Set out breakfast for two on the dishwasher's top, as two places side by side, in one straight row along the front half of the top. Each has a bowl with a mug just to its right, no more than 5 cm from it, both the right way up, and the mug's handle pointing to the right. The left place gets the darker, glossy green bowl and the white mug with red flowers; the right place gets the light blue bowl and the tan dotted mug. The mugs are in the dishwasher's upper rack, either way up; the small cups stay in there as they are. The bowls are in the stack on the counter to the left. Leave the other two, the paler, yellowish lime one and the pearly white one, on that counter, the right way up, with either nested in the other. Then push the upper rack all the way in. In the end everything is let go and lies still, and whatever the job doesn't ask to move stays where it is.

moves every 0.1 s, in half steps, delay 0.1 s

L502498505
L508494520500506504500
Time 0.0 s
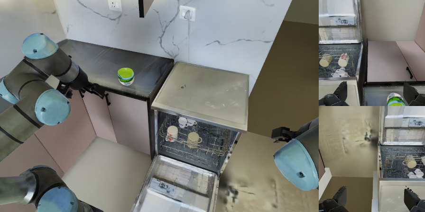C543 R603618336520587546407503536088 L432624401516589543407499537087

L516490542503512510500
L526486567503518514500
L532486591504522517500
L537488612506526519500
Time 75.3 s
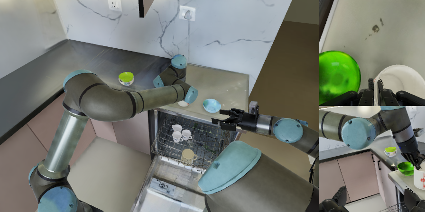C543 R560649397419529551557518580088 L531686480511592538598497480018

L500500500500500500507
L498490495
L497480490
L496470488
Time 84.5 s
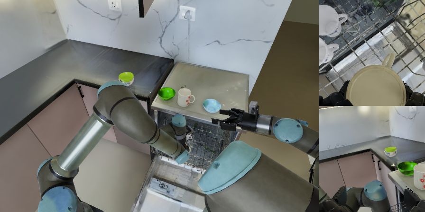C543 R560649397419529551557518580088 L536759424515599509553500415077

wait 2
L518460485501510492490
L553378449503534474490
L578300412505554457490
L568312410506552460490
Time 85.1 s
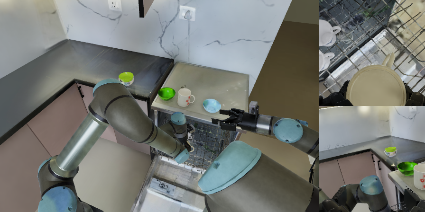C543 R560649397419529551557518580088 L541747419525597508542497409077

L534396449504528478490
L508474484500508494490
hold
hold
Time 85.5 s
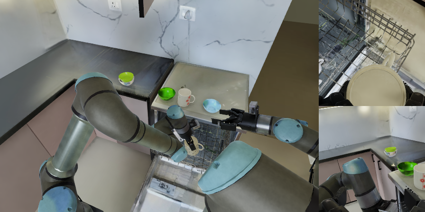C543 R560649397419529551557518580088 L548728410539592504525494403077

hold
hold
hold
L505496493501504496490
L515474471505516487490
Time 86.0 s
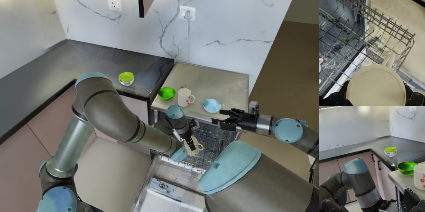C543 R560649397419529551557518580088 L548728410539592504525493403077

L529446440509532476490
L538412410514548463490
L539388384517558453490
L529368366525566445490
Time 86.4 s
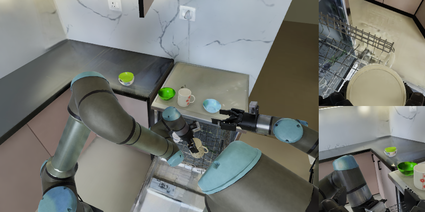C543 R560649397419529551557518580088 L554716396557582498499498400077

L513356351530570443490
L494356349533568440490
L480364354534562444490
L469382371530554449490
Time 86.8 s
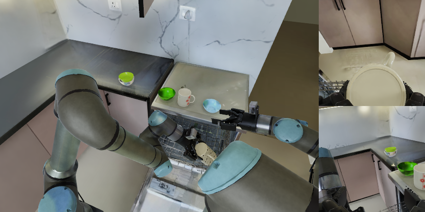C543 R560649397419529551557518580088 L554691370579558482462524411077

L466406396525542460490
L473440435516526474490
L486472469509510488490
L496492492
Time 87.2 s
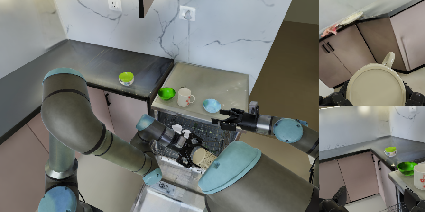C543 R560649397419529551557518580088 L550678357584546473452542423077

hold
hold
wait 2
R505516493492502505500
R522560476469506520500
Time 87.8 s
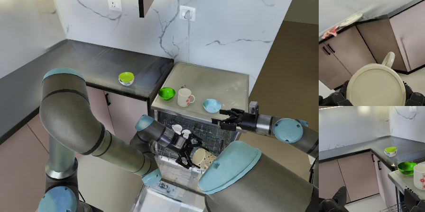C543 R560649397419529551557518580088 L549678356585546473452543423077

R539616446435512544500
R547656413406516570500
R538662382386516590500
R526642360379512608500
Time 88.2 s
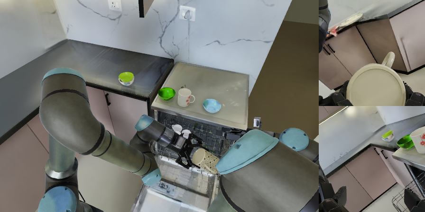C543 R567673383413522545545573552088 L549678356585546473452543423077

R514600354379506619500
R509550360389500625500
R512508381405494623500
R520480405427492611500
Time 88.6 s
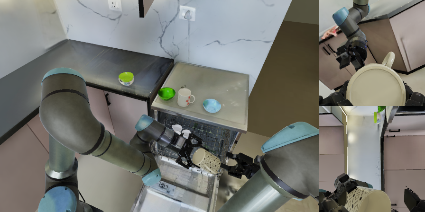C543 R569685358411483543475596485088 L549678356585546473452543423077

R525472433448492589500
R522476459470496557500
R511490483486498527500
R504496495497500507500
